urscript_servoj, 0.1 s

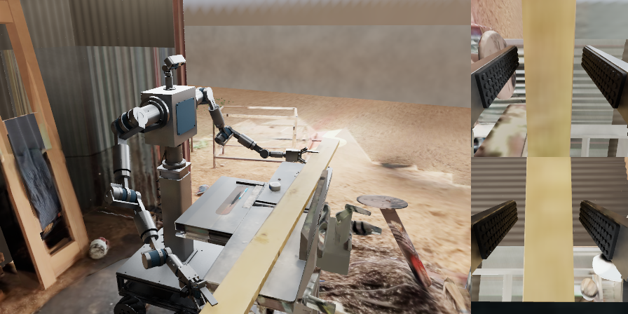R joints 120 -53 -87 -23 27 -26 95, 631 -881 18, 81 -59 0, 0 0 -100, 64. L joints -99 -66 109 -58 -51 -29 -71, 735 643 20, 99 15 0, 0 0 100, 65. Camera 992 -1672 847, -32 88 -34, 94 34 0
servoj([2.1004, -0.9330, -1.5142, -0.3982, 0.4688, -0.4510, 1.6631]) # right
rq_move(79) # right
servoj([-1.7303, -1.1460, 1.8973, -1.0087, -0.8935, -0.5090, -1.2365]) # left
rq_move(79) # left

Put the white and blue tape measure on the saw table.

servoj([1.9684, -0.9633, -1.4267, -0.5624, 0.5292, -0.4039, 1.5768]) # right
rq_move(75) # right
servoj([-1.6353, -1.1502, 1.8275, -1.1379, -0.9189, -0.4680, -1.1666]) # left
rq_move(77) # left
